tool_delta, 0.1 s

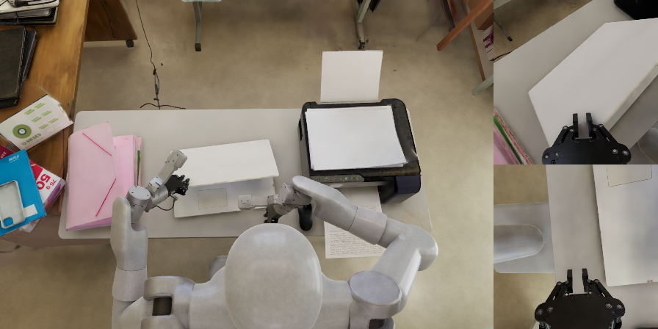R 62 1266 251, -30 95 -9, -2 9 100, 16. L -217 1144 355, 35 78 52, 82 1 -57, 14. Camera 1328, -1 94 34, 100 1 0

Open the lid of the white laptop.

R500500500500500500499 L457519525499488500501
